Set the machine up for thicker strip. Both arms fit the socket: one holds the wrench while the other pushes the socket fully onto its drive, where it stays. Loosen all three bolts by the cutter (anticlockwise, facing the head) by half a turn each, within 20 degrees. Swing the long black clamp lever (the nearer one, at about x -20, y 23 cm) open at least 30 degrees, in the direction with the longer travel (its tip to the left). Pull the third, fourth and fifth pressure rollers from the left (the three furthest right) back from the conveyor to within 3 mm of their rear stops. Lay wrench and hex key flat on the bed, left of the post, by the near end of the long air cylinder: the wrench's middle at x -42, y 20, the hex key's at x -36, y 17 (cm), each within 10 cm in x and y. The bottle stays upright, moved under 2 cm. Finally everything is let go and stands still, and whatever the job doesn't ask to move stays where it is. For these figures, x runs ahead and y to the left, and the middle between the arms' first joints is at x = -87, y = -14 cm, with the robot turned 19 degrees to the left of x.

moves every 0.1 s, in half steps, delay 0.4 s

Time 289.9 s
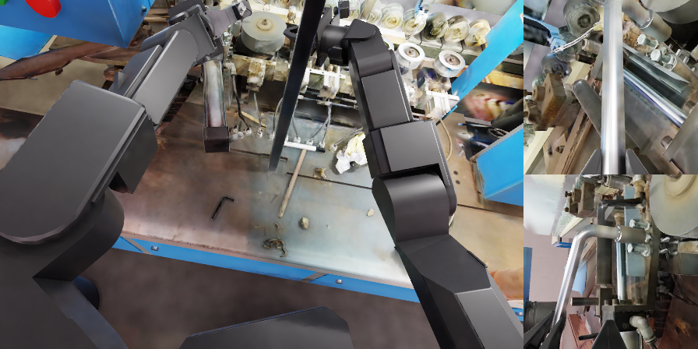C563 R524603392419528551534594503000e585604295 L479600386498549587546578457013e457565271

L500508500
hold
hold
hold
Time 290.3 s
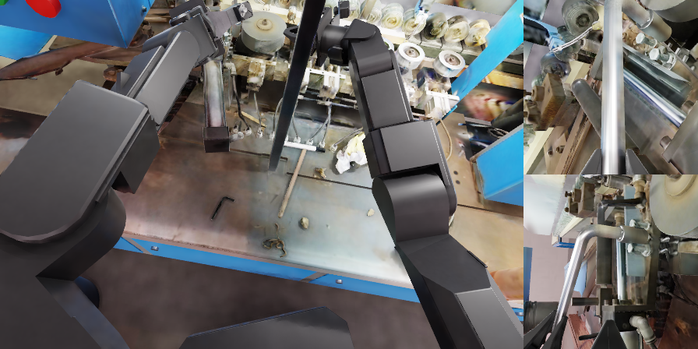C563 R524603392419528551534594503000e585604295 L479601386497549587544579457013e458565271

hold
hold
L493500505498504502490
L489502509497508506490
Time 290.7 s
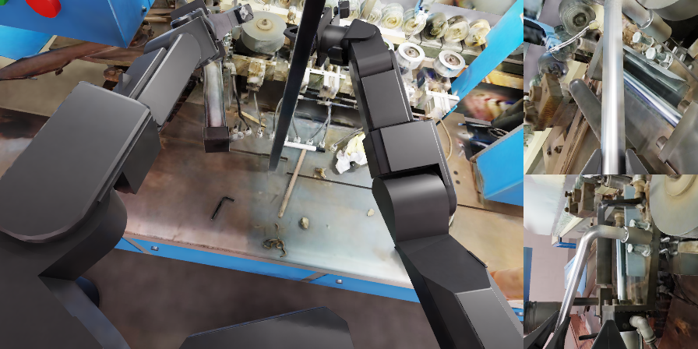C563 R524603392419528551534594503000e585604295 L480602386497549587544579457013e458566272

L483498513499508506490
L479492510501506506490
L477488510502502504490
L483488509500504502490
L485488507
L485486507502500500490
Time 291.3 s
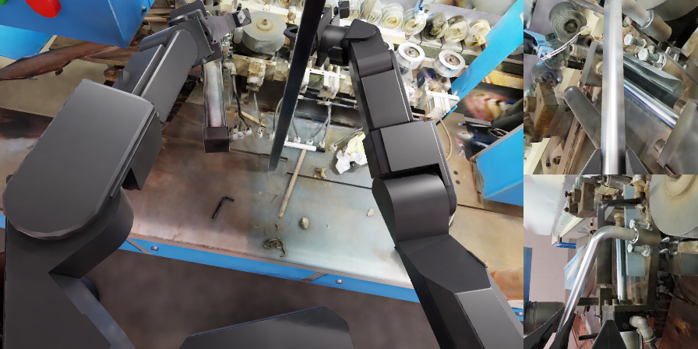C563 R524603392419528551534594503000e585604295 L479604388501551586538579453013e460566272

L484488505
L482490504502500500490
L482492502
L480492502
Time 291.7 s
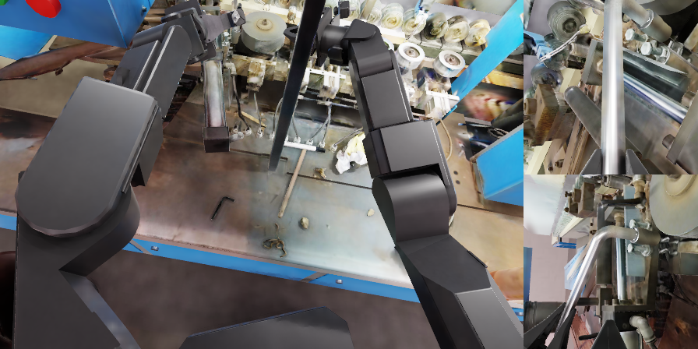C563 R524603392419528551534594503000e585604295 L477604389504551586536579451013e463566273

L480492502
L478492502
L476494502
L474494502
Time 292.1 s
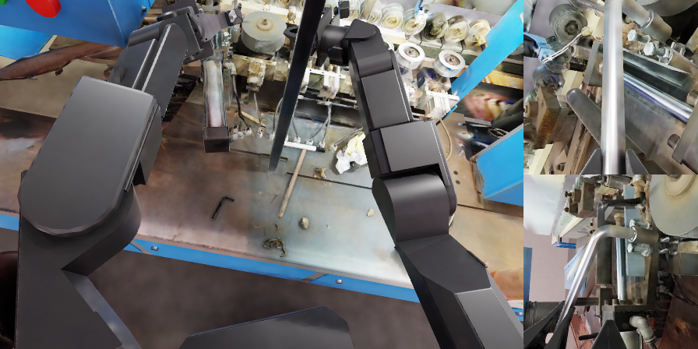C563 R524603392419528551534594503000e585604295 L476604389506551586536579451013e463566273

L472494501
L470496503
L472494503
L474496504
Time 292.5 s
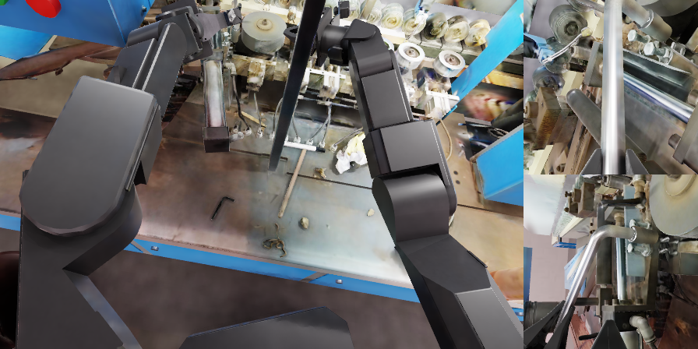C563 R524603392419528551534594502000e585604295 L476604389506551586536579450013e463566273

L474496502
L474496500
L480498498
L484498499
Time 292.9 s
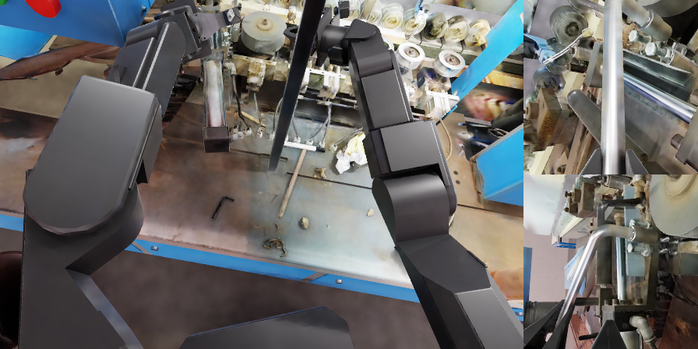C563 R524603392419528551534594502000e585604295 L476603390507551586535579450013e464566273

L484498499
L486498499
L488498499
L494500499
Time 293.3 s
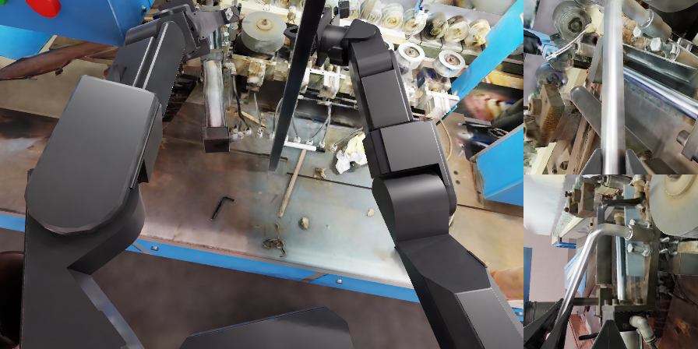C563 R524603392419528551534594502000e585604295 L475603390505550586536580451013e464566273

hold
hold
hold
hold
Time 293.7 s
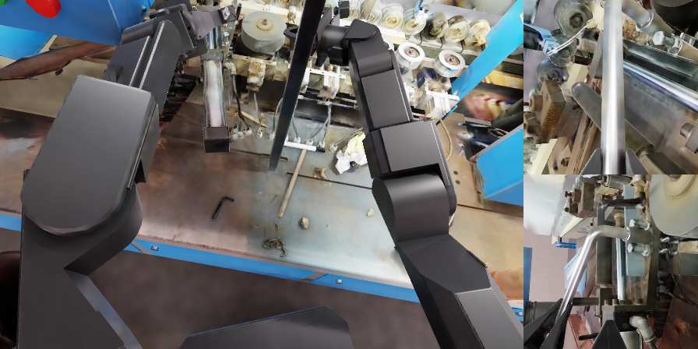C563 R524603392419528551534594502000e585604295 L473603390505550586536580451013e464565273

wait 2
L498502500500500502490
L496502498
L496502498502500502490
L500500498
L498500496502502502490
L498500498
hold
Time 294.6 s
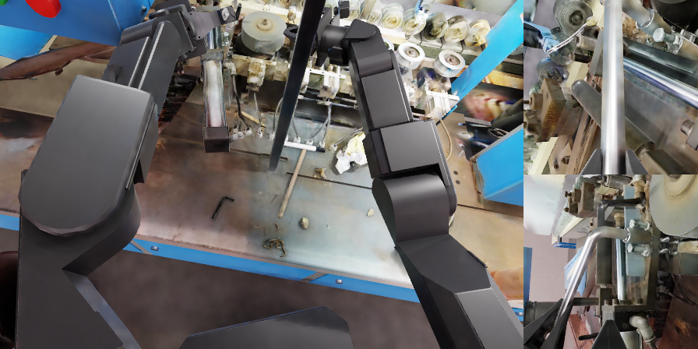C563 R524603392419528551534594502000e585604295 L473603390504550586535580451013e463565273

L500500500
L500500502
L498500500
hold
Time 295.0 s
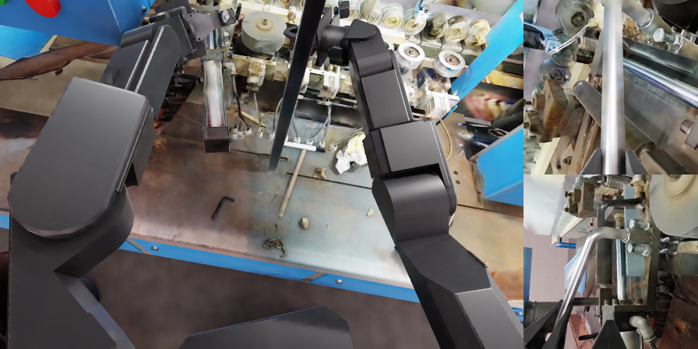C563 R524603392419528551534594502000e585604295 L473603389504549587534581452013e461565273

hold
hold
hold
hold
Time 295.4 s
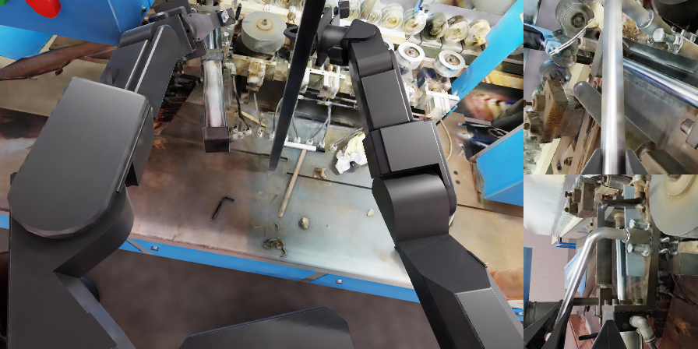C563 R524603392419528551534594502000e585604295 L473603389505549587534581452013e461565273

L502500498500496502490
L506502499
L510502495500494498490
L513504491502490496490
L515508489503488494490
L517508487503486492490
L515508491503490492490
L515508491503490492490
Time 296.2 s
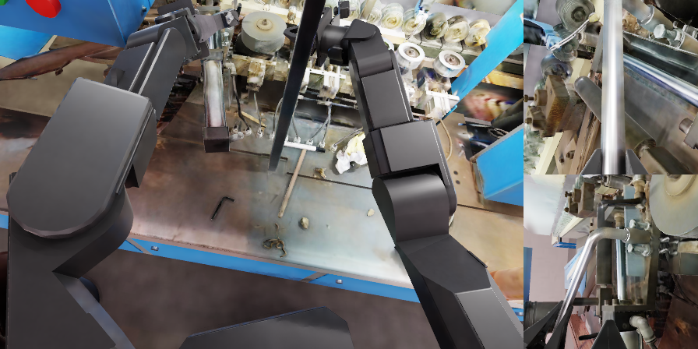C563 R524603392419528551534594502000e585604295 L473603389499549587534582454013e461566272

L519508490501484490490
L519506490503486490490
L521506490503486490490
L521508490503484490490
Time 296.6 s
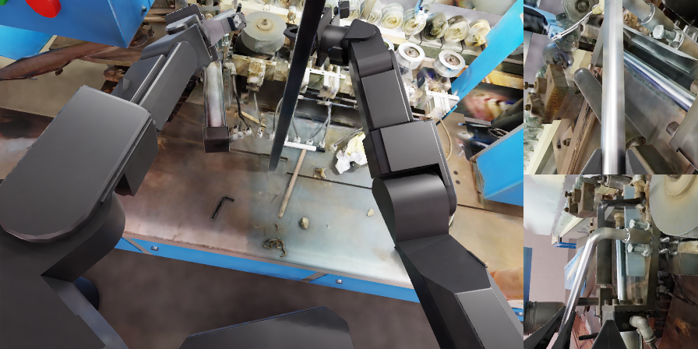C563 R524603392419528551534594502000e585604295 L475604387492547588540582459013e458567272

L523506490501484490490
L525504492501482488490
L525504492501480488490
L525504492501482488490
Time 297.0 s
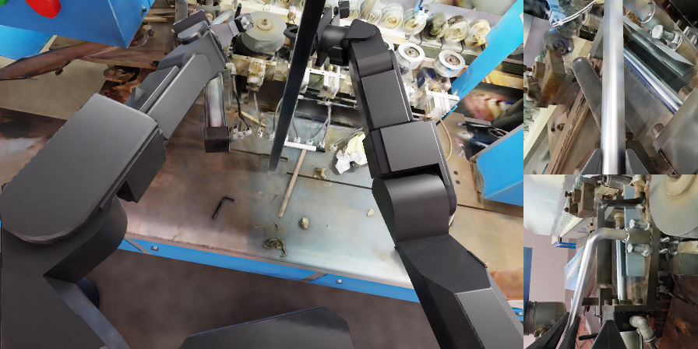C563 R524603392419528551534594502000e585604295 L478606385484546587547581466013e457569272

L525504494501482488490
L527502494501478486490
L526502496499484488490
L534506499499486486490
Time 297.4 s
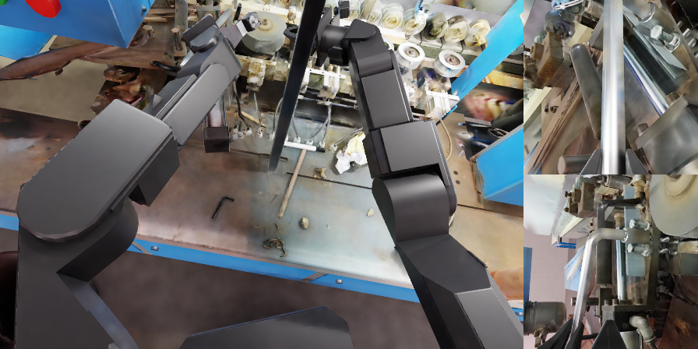C563 R524603392419528551534594502000e585604295 L480607383475546585556579474013e459571273

L534506499499484484490
L532506501499486488490
L530504503499488488490
L530504501499484486490
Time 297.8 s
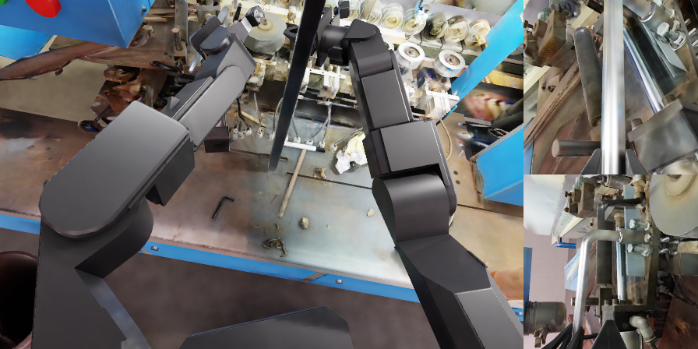C563 R524603392419528551534594502000e585604295 L482606382466547581564575483013e463573274

L532504501497486488490
L528504503497488490490
L524504502499492490490
L522504500499494492490e522510504
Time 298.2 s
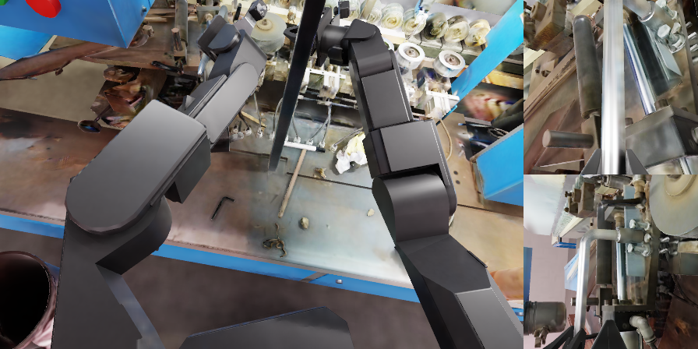C563 R524603392419528551534594502000e585604295 L484606382460550577570570490013e469573275

L520504500
L518506502
L518508502
L518508500
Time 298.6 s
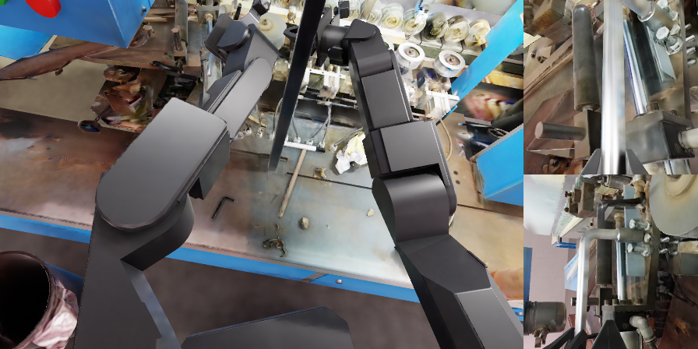C563 R524603392419528551534594502000e585604295 L486606382457553573574567495013e475573276

L516506499
L516506499
L516506499
L514506499
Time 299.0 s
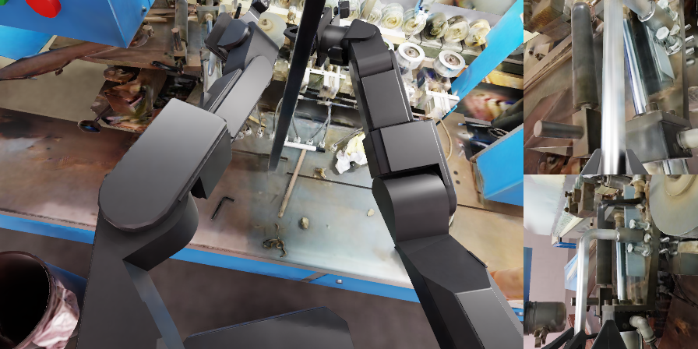C563 R524603392419528551534594502000e585604295 L486606382456554572575566496013e475574276

L514506499
L514504499
L514502501
L514500501
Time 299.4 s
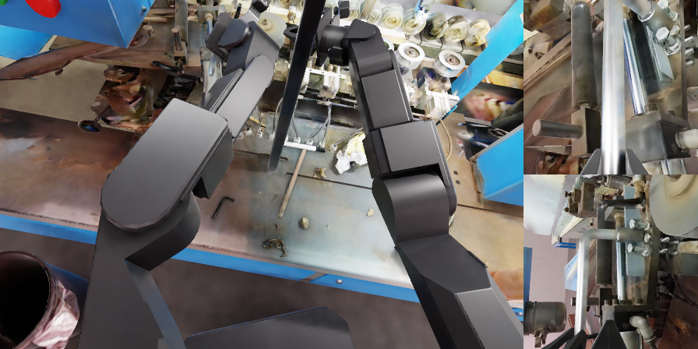C563 R524603392419528551534594502000e585604295 L486606382456554572576565497013e476574277

L512500501
L500500500500500500490
hold
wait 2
L498500500500502500490
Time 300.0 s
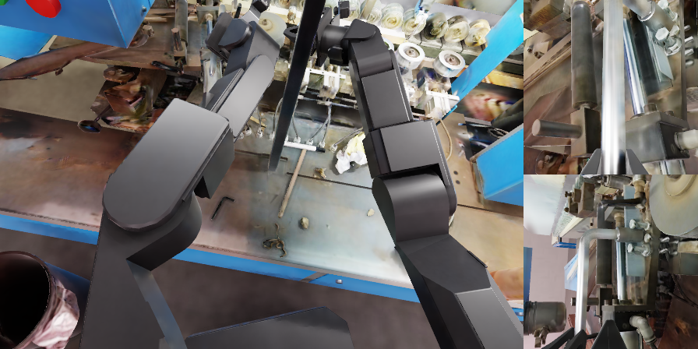C563 R524603392419528551534594502000e585604295 L487606382456554572576565497013e476574277

L496500500500506500490
L490498499500506500490
L490498499500508500490
L492498497500506500490
L492496497500506500490
L496494498
L498490498
L500490498
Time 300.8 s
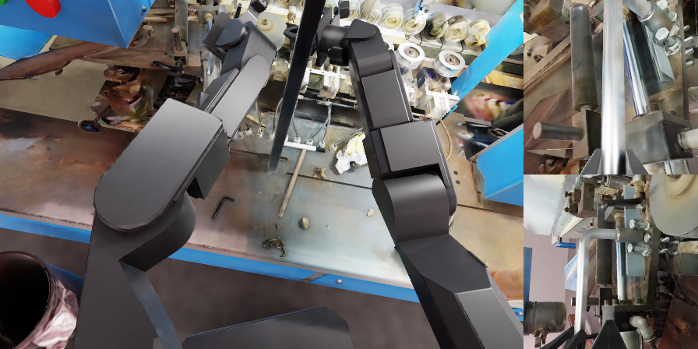C563 R524603392419528551534594502000e585604295 L486606382458554573576565495013e474574276

L496488498
L494488499
L494488499
L492488499
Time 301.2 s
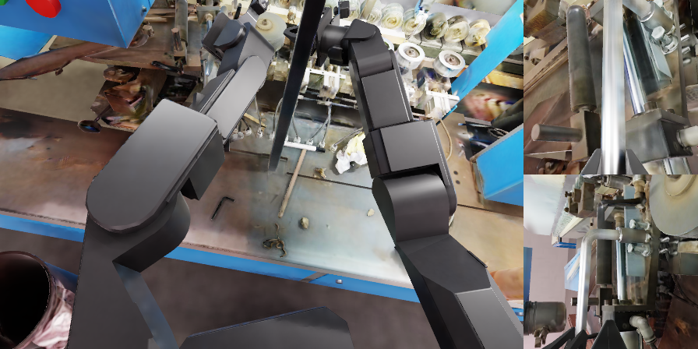C563 R524603392419528551534594502000e585604295 L486606382460555573575565492013e472574276

L492488499
L492488499
L490488499
L490488501
L492492501
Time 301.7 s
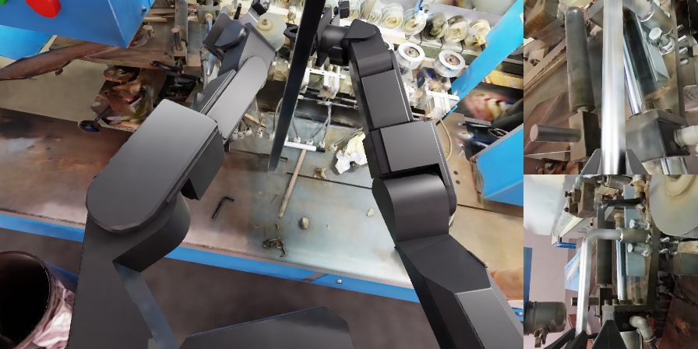C563 R524603392419528551534594502000e585604295 L487606382460555574575565492013e472574276

L496496502
hold
hold
L494498501500508504490
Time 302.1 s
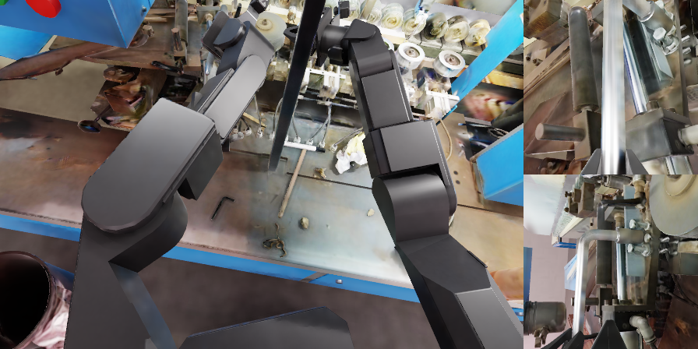C563 R524603392419528551534594502000e585604295 L486605381460554574575566492013e471574276

L490496503499518510490
L482494504499522512490
L484494505499522514490
L489494507499522514490
L493496507501524514490
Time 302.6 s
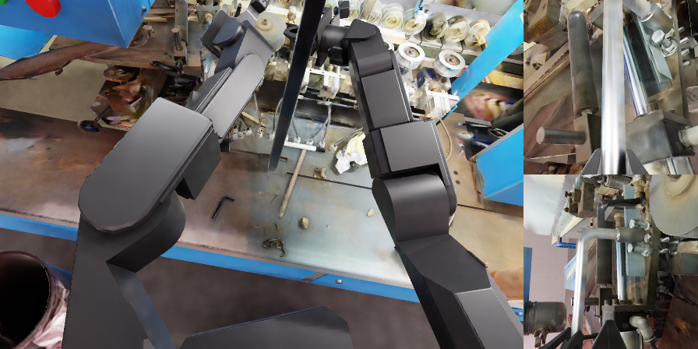C563 R524603392419528551534594502000e585604295 L486605382463554575574566489013e470573276

L489494507501522514490
L481496506499520516490
L479496508501520516490
L479496510501520516490
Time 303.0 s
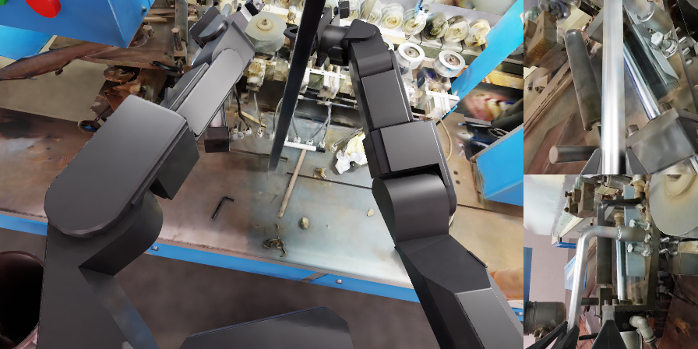C563 R524603392419528551534594502000e585604295 L483604383472553580567570477013e464572274

L475496510499518516490
L467496511501516514490
L465496511501512512490
L465502509499508510490
